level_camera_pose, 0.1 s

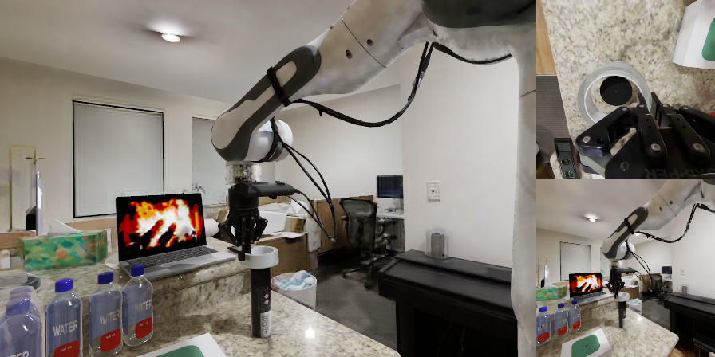R -60 175 635, 0 100 0, -78 0 -63, 13. Camera 377, 0 -2 100, 100 2 0
R485544409500600500422500437013

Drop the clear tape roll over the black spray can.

R486547408500600500422500438000
